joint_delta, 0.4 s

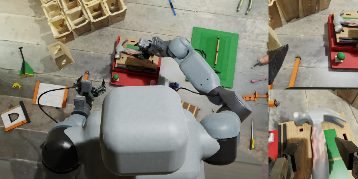R joints -45 65 -12 74 2 -18 -43, 456 5 132, 22 67 -71, 95 -32 -1, 54. L joints 114 -75 -29 -122 -10 16 1, 300 199 236, 80 -14 -59, -16 -99 3, 101. Camera 13 18 1544, 17 -1 -99, -3 -100 0

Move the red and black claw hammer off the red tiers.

R504511496485495505503499
